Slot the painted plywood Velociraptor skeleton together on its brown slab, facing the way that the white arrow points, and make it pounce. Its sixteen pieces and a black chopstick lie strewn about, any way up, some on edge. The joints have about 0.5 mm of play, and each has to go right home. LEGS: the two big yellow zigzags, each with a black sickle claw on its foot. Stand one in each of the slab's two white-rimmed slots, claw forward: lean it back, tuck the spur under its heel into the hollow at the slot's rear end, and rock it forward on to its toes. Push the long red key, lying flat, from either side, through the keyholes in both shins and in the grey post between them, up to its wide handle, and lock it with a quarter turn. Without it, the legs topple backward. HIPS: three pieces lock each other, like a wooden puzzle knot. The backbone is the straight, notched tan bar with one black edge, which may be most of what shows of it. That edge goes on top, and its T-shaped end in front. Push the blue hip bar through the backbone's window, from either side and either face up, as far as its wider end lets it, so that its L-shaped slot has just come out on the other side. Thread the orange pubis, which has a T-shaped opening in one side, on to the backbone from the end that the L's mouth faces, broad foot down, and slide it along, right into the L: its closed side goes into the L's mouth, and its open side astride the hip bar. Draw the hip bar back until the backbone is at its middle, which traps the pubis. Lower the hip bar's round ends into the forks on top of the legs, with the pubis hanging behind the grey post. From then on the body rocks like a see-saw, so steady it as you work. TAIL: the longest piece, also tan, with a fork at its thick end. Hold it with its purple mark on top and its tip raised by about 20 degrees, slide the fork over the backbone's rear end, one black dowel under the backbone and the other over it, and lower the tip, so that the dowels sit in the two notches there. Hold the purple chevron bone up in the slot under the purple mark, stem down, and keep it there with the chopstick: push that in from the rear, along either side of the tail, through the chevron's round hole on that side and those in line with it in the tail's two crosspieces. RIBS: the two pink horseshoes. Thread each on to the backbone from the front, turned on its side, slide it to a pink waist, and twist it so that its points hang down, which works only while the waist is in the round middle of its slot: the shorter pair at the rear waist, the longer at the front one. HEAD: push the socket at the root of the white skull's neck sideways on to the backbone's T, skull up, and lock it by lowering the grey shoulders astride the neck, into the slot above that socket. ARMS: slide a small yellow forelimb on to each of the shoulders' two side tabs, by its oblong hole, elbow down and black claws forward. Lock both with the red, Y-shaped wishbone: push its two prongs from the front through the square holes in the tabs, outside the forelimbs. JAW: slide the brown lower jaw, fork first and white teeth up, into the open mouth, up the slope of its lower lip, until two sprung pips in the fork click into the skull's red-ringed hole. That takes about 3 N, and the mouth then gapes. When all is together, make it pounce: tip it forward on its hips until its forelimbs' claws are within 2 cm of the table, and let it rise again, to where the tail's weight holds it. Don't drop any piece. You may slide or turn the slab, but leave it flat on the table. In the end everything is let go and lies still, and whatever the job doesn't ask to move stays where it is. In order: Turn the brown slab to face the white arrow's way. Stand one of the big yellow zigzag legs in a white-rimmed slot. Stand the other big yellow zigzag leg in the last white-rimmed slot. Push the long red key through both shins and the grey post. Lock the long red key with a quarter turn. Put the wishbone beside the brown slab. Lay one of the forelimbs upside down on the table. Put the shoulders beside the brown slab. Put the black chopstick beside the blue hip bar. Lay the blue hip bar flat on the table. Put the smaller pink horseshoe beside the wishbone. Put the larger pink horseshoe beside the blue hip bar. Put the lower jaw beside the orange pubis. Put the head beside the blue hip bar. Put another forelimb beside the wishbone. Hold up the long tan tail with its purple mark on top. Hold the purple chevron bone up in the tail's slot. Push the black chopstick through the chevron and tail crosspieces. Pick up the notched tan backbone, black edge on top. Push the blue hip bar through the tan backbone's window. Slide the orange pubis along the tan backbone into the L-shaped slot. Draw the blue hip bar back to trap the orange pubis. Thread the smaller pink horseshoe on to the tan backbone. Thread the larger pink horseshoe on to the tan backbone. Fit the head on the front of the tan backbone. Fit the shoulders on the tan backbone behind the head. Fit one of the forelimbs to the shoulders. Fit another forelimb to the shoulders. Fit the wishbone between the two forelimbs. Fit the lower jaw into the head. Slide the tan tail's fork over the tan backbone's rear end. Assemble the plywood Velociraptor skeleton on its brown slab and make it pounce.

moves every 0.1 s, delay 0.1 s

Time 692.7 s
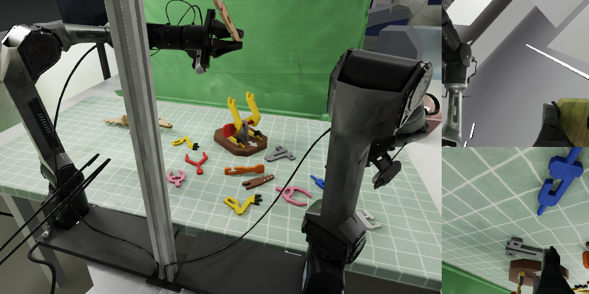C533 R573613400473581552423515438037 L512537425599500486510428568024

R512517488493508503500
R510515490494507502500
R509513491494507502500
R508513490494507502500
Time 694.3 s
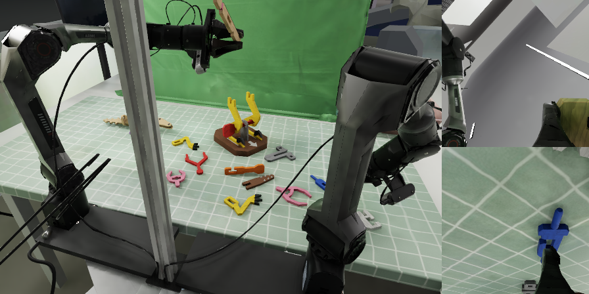C533 R579621392476586544412500452037 L512537425599500486510428568024

R502502500
hold
hold
hold
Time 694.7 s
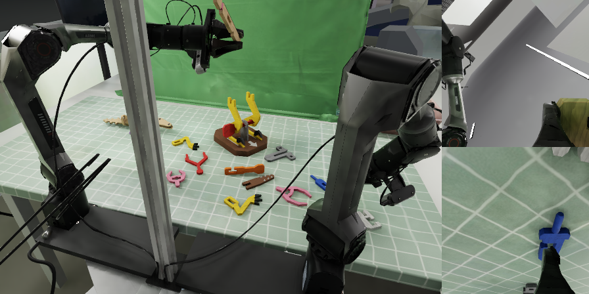C533 R580622392476587544412500453037 L512537425599500486510428568024

hold
R498508505
R496515508
R496515507
R494515507
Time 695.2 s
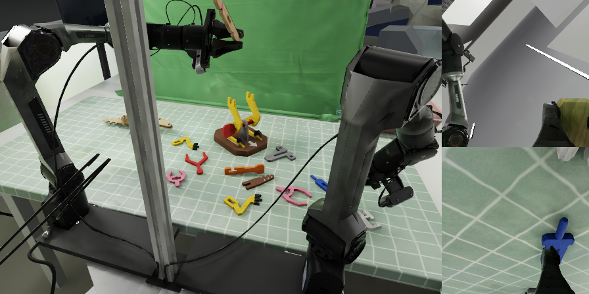C533 R580625393477587543411500454037 L512537425599500486510428568024

R493514507
R493514506
R494512505
R495508504
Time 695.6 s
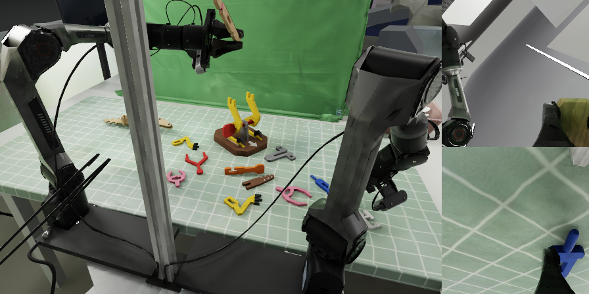C533 R579629395477587543411500454037 L512537425599500486510428568024

R495507503
R495508503
R495509502
R495509502
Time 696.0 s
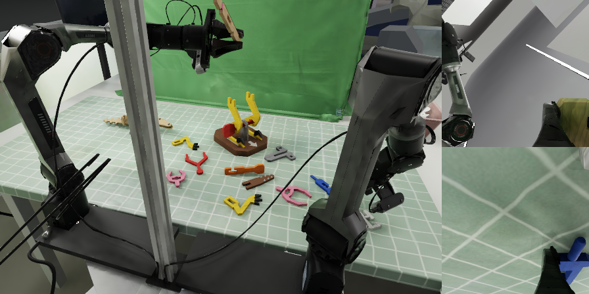C533 R579632396478587543411500454037 L512537425599500486510428568024

R495506502
R495503501
R495502500
R495502500
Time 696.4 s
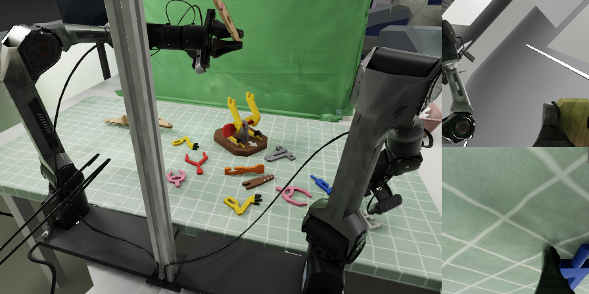C533 R579633397478587544411501454037 L512537425599500486510428568024

R495502500
R495502499
R496502499
R496502499
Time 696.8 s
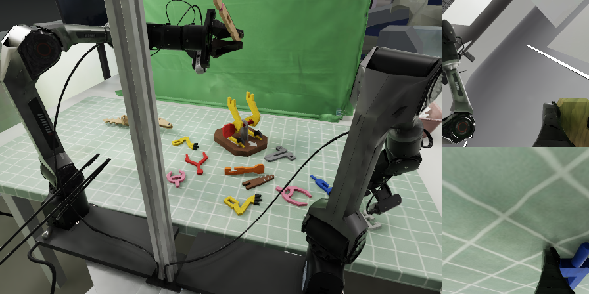C533 R579633397478587544411501454037 L512537425599500486510428568024

R497502498
R497502498
R497502498
R496502497
R495503496
R495503496
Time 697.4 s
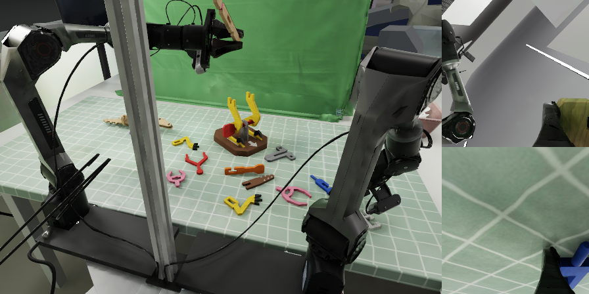C533 R578633397478587545411501454037 L512537425599500486510428568024

R496502497
R498502497
R498502497
R498502497
R497502497
R497502497
R497502497
R498502497499500499464
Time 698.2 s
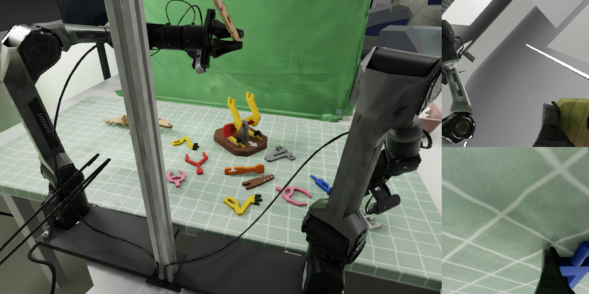C533 R578633397478586545411501454037 L512537425599500486510428568024

R498502497499500499464
R498502497499500500478
R498502497499500500494
R498502497499499500495
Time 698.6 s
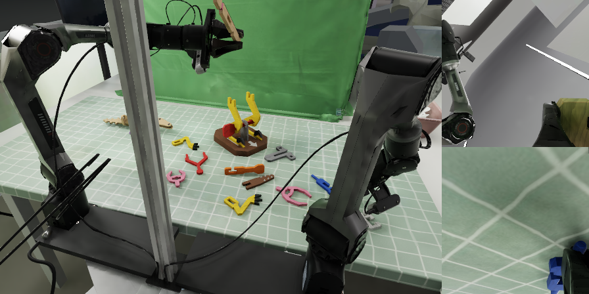C533 R578633397478587545411502455007 L512537425599500486510428568024

R498502497499499500495
R498501497
R498502497
R498502497
R498502497
R498502497
R498502497
R498502497
R498502497
R499489500 L499503497496501503490
R500476502500499500495 L498507494492502505490
R505475499499498495495 L496510492488503507490
R513476500499497488495 L495511490487503508490
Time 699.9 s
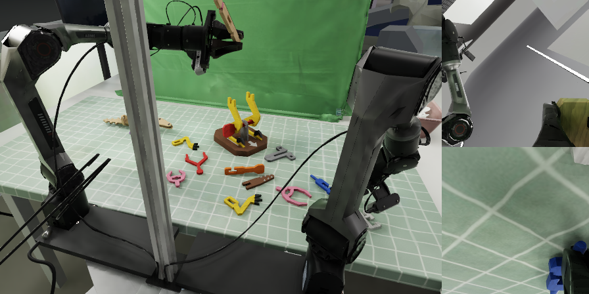C533 R577631396478587543411500454007 L512538425599502485512431572024

R521481500498496481495 L496509492491502506490
R527484501498496476495 L497506494495501504490
R532481504500497473495 L497503496
R534478507502497472495 L497501496
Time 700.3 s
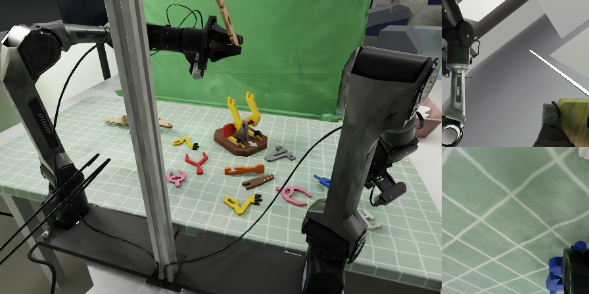C533 R581628395490592538415513448007 L512540424598505483517440578024

R533474510505497473495 L497501496
R531471512506496473495 L497501496
R528466515508496474495 L498501497
R525463517509496475495
